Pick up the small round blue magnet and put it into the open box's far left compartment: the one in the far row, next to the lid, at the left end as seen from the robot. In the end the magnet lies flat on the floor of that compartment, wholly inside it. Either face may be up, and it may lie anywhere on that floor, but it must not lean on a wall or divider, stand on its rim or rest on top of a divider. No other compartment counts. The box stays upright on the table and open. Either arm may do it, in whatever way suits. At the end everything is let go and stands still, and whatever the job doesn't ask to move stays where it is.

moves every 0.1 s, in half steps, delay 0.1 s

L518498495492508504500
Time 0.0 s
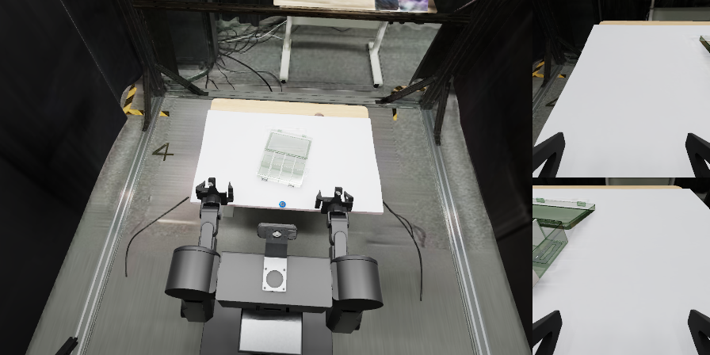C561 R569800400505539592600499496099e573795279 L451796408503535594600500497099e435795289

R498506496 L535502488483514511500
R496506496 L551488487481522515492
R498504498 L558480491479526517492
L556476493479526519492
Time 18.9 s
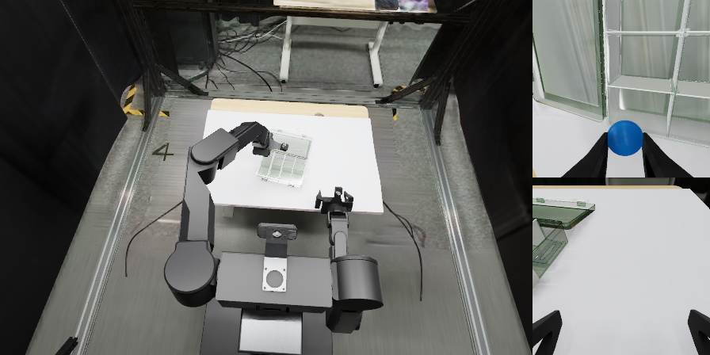C561 R569800400505539592600499496099e573795279 L501795446515596525477528407027e452711385

L506516498
L502510498
L504506498
L504504496
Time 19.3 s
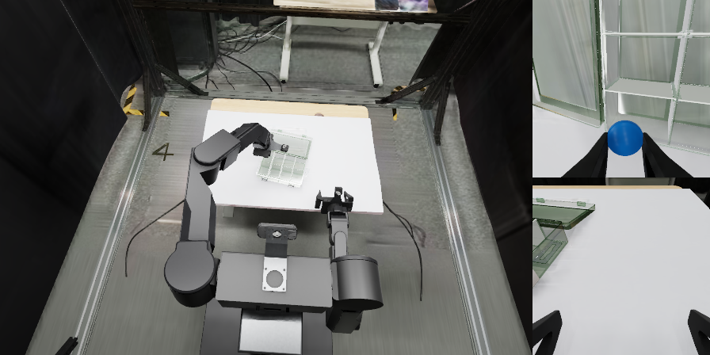C561 R569800400505539592600499496099e573795279 L501797446515596525477528407027e453712385

L504506496
L504504496
L504506496
L504504496
L504504498
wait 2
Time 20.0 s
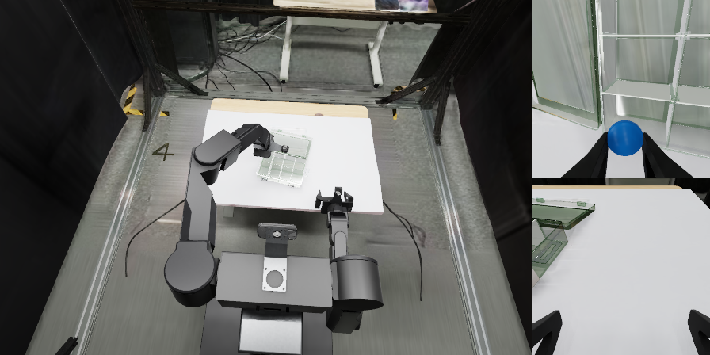C561 R569800400505539592600499496099e573795279 L501797446515596525476528407027e454712385

hold
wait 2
L498510500500502500490
L500522500
L502532500498502500490
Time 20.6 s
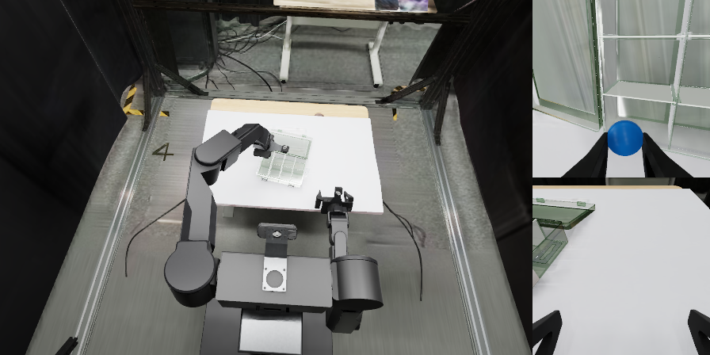C561 R569800400505539592600499496099e573795279 L501799446515596525475528407027e455713385

L504534500
L502520502
L500514504498498502490
L498514506
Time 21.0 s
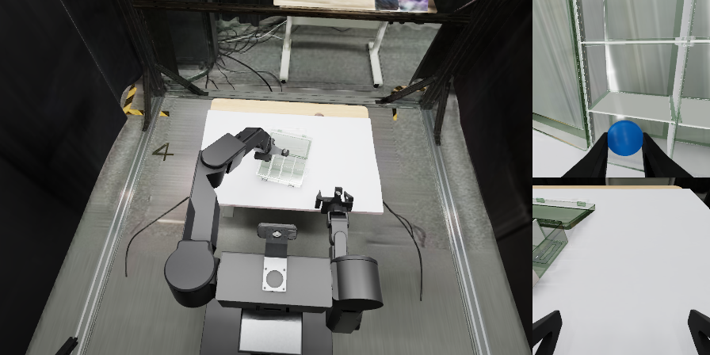C561 R569800400505539592600499496099e573795279 L502804446516596523474527407027e458716384

L502516506
L502518500
L498516502
L498514504
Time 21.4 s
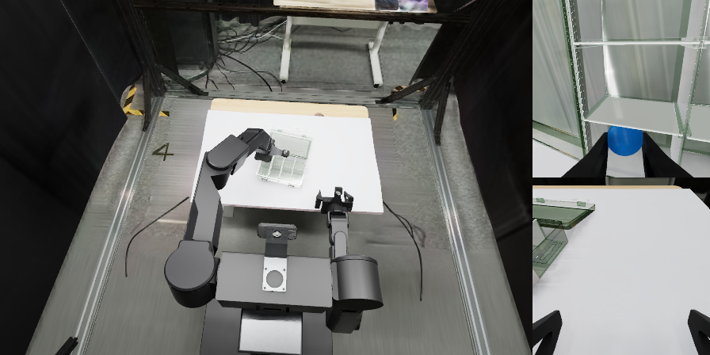C561 R569800400505539592600499496099e573795279 L503807446515596523474526407027e462718384

L500512504
L500506502
hold
hold
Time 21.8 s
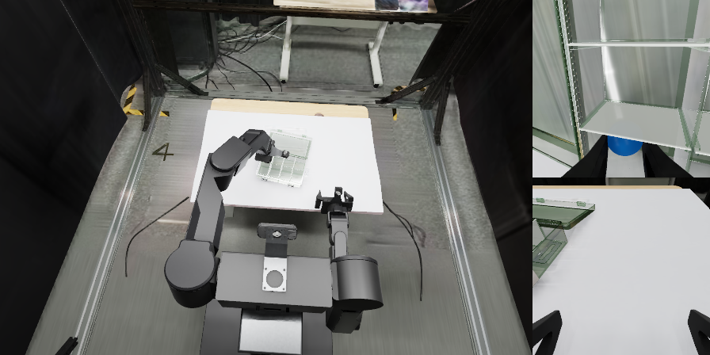C561 R569800400505539592600499496099e573795279 L503809447515596523474527407027e465719384

hold
L498500500500500500514
L498500500500500500507
hold
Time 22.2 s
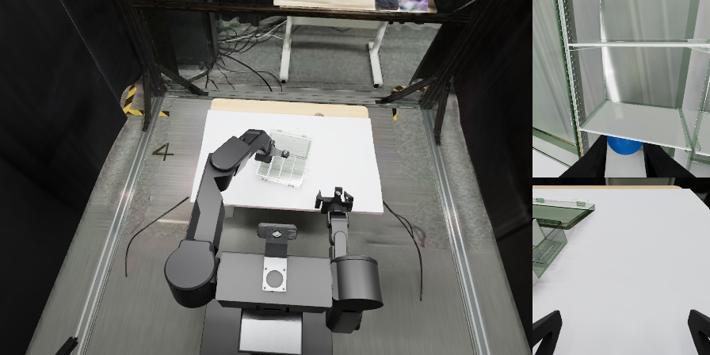C561 R569800400505539592600499496099e573795279 L503809447515596523474527407033e465719384

hold
hold
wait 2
L500494502
L500488504
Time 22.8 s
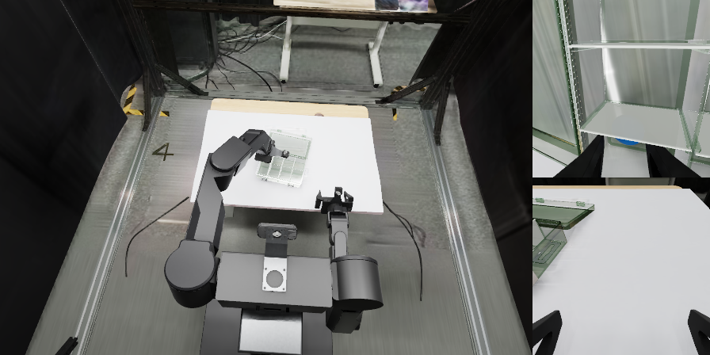C561 R569800400505539592600499496099e573795279 L503809447515596523474526407034e464719384

L500474506
L502462506
L500438504
L490418509
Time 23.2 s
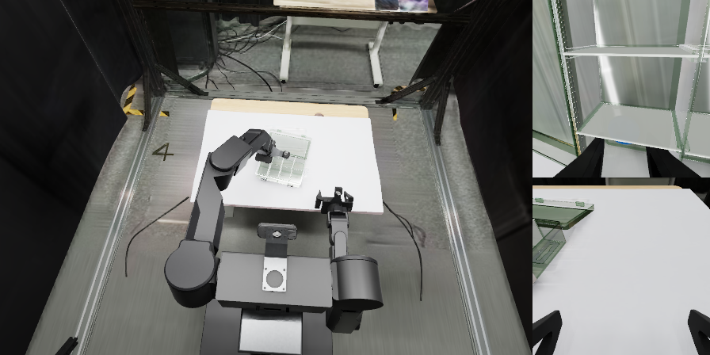C561 R569800400505539592600499496099e573795279 L504806445513597522473525407034e461716384

L466410506502500496511
L458412498502500496511
L453424487502500496516
L455434483502502496511e407470491
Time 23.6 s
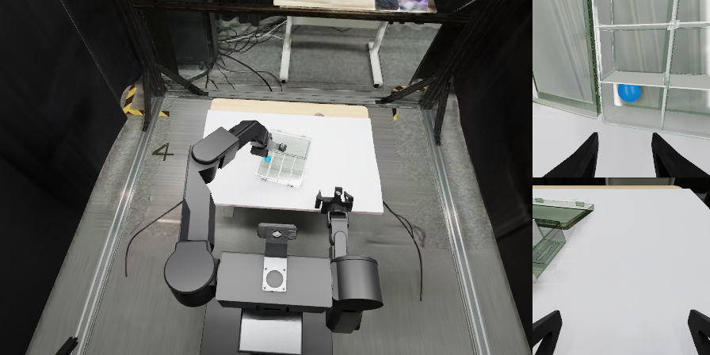C561 R569800400505539592600499496099e573795279 L497793445513597522474525407046e451709385

L477458487500502496506
L498476498
L504484504
L504486504
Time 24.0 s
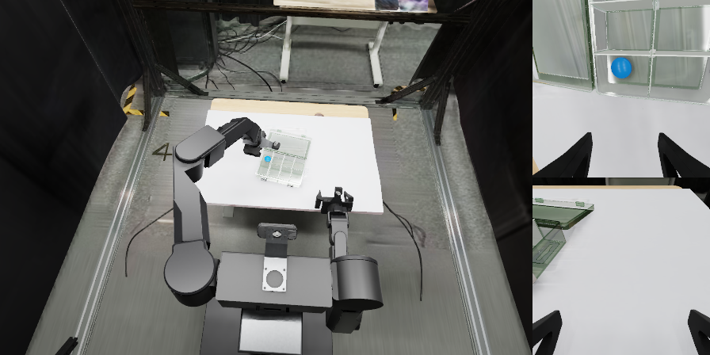C561 R569800400505539592600499496099e573795279 L492788443514597522474525407054e441707384

L504486504
L506486504
L504488504
L502496502
hold
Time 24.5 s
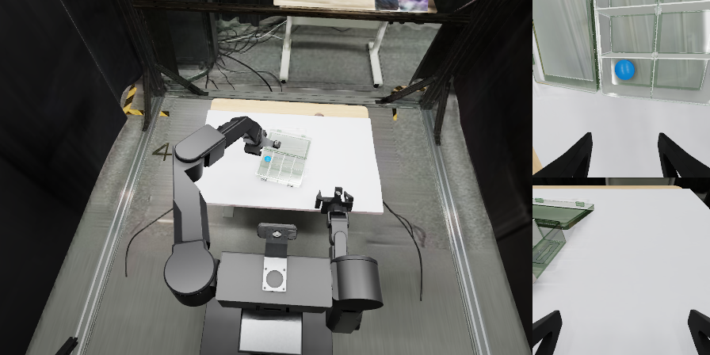C561 R569800400505539592600499496099e573795279 L493786443514596523474526407054e441706384

hold
hold
hold
hold
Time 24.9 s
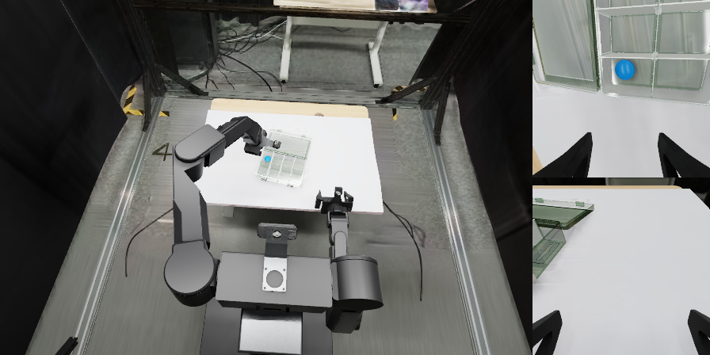C561 R569800400505539592600499496099e573795279 L493786443514596523474526407054e441706384

hold
hold
hold
hold
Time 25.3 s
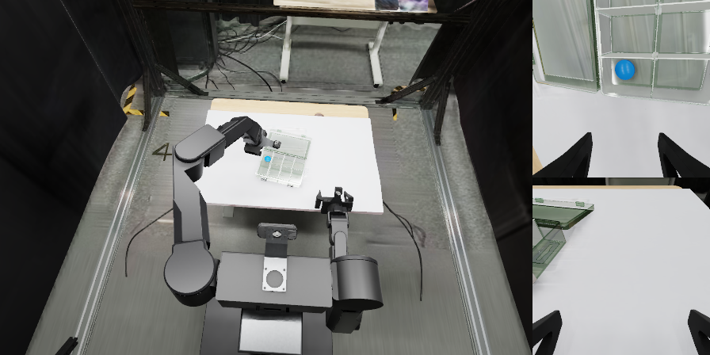C561 R569800400505539592600499496099e573795279 L493786443514596523474526407054e441706384

hold
hold
hold
hold
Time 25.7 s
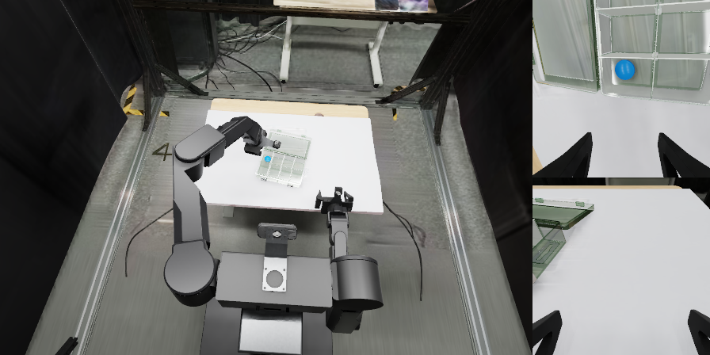C561 R569800400505539592600499496099e573795279 L493786443514596523474526407054e441706384

done
